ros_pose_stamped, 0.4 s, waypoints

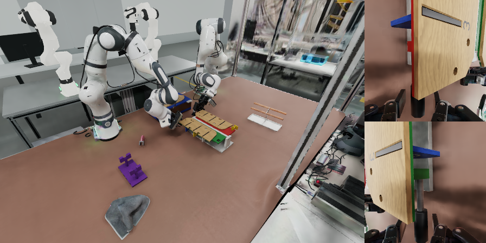R 259 -83 49, -4 71 -71, 5 -70 -71, 42. L 246 72 49, 5 -71 -70, 6 -70 71, 42. Camera 1050 -716 775, -63 52 -58, 64 77 0
right_pose: {position: {x: 0.2593, y: -0.0828, z: 0.0492}, orientation: {x: -0.923, y: -0.029, z: 0.009, w: 0.384}}
right_gripper: {position: 0.0416}
left_pose: {position: {x: 0.2464, y: 0.0716, z: 0.0489}, orientation: {x: 0.922, y: 0.037, z: 0.011, w: 0.385}}
left_gripper: {position: 0.0422}

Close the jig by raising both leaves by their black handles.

right_pose: {position: {x: 0.2572, y: -0.0857, z: 0.0491}, orientation: {x: -0.923, y: -0.028, z: 0.011, w: 0.383}}
right_gripper: {position: 0.0384}
left_pose: {position: {x: 0.2455, y: 0.0731, z: 0.0491}, orientation: {x: 0.923, y: 0.036, z: 0.011, w: 0.384}}
left_gripper: {position: 0.0375}
